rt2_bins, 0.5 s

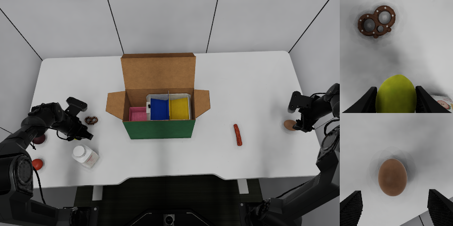R 339 -501 87, 10 0 -99, 87 -48 9, 68. L 301 329 72, 10 -5 -99, -44 -90 0, 37. Camera 1 -1 880, 42 -1 -91, -1 -100 0

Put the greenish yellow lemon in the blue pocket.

0 128 128 128 128 128 128 79 134 92 215 125 72 110 177
